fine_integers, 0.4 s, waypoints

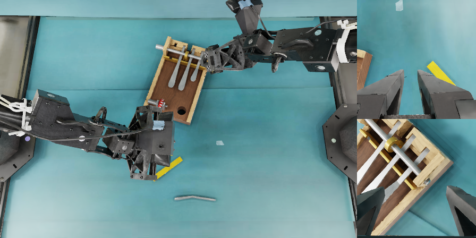R 203 -87 79, 32 53 -79, 42 -82 -38, 60. L -21 20 83, 5 -64 -77, -99 5 -10, 13. Camera -134 -1 685, 28 1 -96, 1 -100 0
20335,-8672,7938,-25414,-4601,-5834,6002,-2078,2000,8257,17655,-19308,7380,1261

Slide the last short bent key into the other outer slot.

20241,-9773,7788,-22790,-7271,-7856,5975,-11237,520,7162,20961,-20045,4071,1163
